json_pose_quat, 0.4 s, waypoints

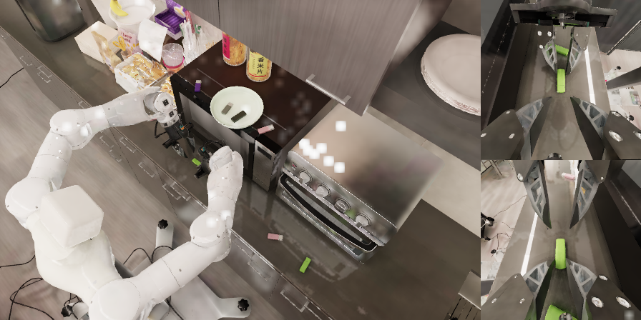R 522 113 17, -2 62 -79, 100 2 0, 17. L 519 177 41, 1 -50 -87, -100 -3 1, 33. Camera 123 -486 1242, 37 35 -86, 69 -72 0
{"right": {"position": [0.522, 0.113, 0.017], "rotation": [0.234, -0.661, -0.676, -0.227], "gripper": 0.017}, "left": {"position": [0.519, 0.177, 0.041], "rotation": [0.182, 0.695, -0.670, 0.184], "gripper": 0.033}}

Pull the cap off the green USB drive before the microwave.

{"right": {"position": [0.522, 0.116, 0.016], "rotation": [0.232, -0.661, -0.677, -0.227], "gripper": 0.000}, "left": {"position": [0.520, 0.167, 0.026], "rotation": [0.178, 0.694, -0.672, 0.185]}}
